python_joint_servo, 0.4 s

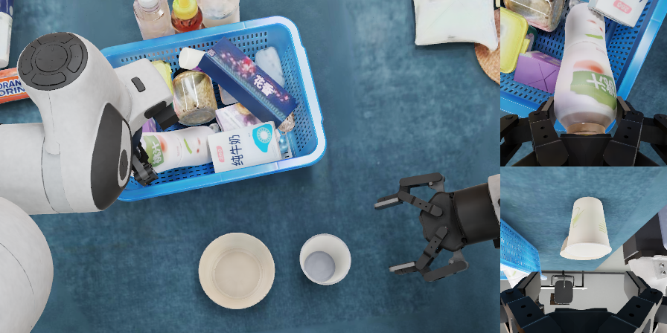R joints 12 2 -34 -155 55 108 -24, 311 -188 146, -8 86 -51, -100 -9 -1, 85. L joints 7 -1 -16 -145 -7 146 13, 461 168 158, 3 -7 -100, -88 -48 1, 57. Camera 161 22 1031, 29 -2 -96, -8 -100 0
right.servo_j([0.215, 0.028, -0.589, -2.712, 0.951, 1.879, -0.420])
right.gripper.move(0.085)
left.servo_j([0.115, -0.015, -0.272, -2.525, -0.125, 2.542, 0.225])
left.gripper.move(0.057)

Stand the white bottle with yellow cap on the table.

right.servo_j([0.197, 0.037, -0.601, -2.702, 0.913, 1.837, -0.420])
left.servo_j([0.052, 0.044, -0.378, -2.139, 0.240, 1.936, -0.172])
left.gripper.move(0.040)
